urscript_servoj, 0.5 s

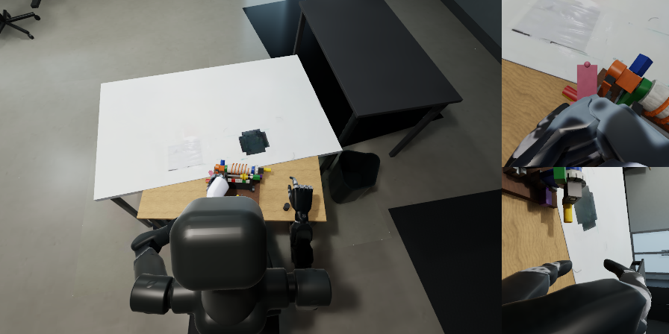R joints 3 -8 0 -30 -71 4 0, 408 -232 165, 84 33 -44, 49 -10 86, 34, tips -23 104 165, -24 158 181, -27 98 112, -46 102 113, -63 103 107. L joints -33 29 -48 -33 115 -16 -46, 447 90 129, 63 27 -72, 48 -87 10, 29, tips 47 108 158, 49 161 162, 42 111 103, 62 113 95, 77 117 89. Camera -27 -37 1125, 47 -3 -88, -4 -100 2
servoj([0.0581, -0.1341, -0.0067, -0.5228, -1.2333, 0.0769, 0.0037]) # right
rq_move(134) # right
set_thumb([-0.023, 0.104, 0.165]) # right
set_index([-0.024, 0.158, 0.181]) # right
set_middle([-0.027, 0.098, 0.112]) # right
set_ring([-0.046, 0.102, 0.113]) # right
set_little([-0.063, 0.103, 0.107]) # right
servoj([-0.5782, 0.4976, -0.8351, -0.5685, 2.0082, -0.2801, -0.7960]) # left
rq_move(152) # left
set_thumb([0.047, 0.108, 0.158]) # left
set_index([0.049, 0.161, 0.162]) # left
set_middle([0.042, 0.111, 0.103]) # left
set_ring([0.062, 0.113, 0.095]) # left
set_little([0.077, 0.117, 0.089]) # left

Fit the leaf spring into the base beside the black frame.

rq_move(115) # right
set_thumb([-0.023, 0.105, 0.164]) # right
set_index([-0.024, 0.157, 0.181]) # right
servoj([-0.7648, 0.5963, -1.0884, -0.4194, 1.9375, -0.2090, -0.3298]) # left
rq_move(255) # left
set_thumb([0.047, 0.108, 0.159]) # left
